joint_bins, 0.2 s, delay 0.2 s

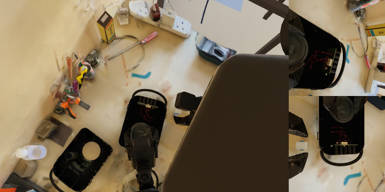R joints 44 -30 27 -126 -25 38 -29, 123 -133 73, 44 12 -89, 27 -96 0, 35. L joints 23 23 -36 -100 -9 15 -12, 212 -19 47, 43 -61 -66, -82 -58 0, 59. Camera 167 32 995, 9 -17 -98, -87 -50 0

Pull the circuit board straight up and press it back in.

110 138 125 125 119 152 124 54 128 128 128 128 128 128 128 158
